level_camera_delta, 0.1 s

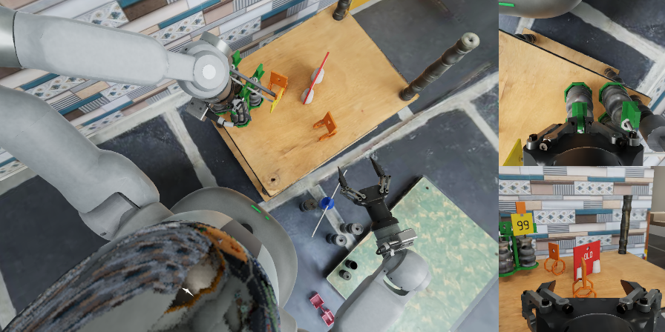R 300 758 174, -28 17 94, 96 1 28, 97. L -43 715 330, 14 97 22, -85 0 53, 8. Camera 1257, 0 98 21, 100 0 0

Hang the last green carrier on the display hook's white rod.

R500500500500500500500 L494503503500500500492
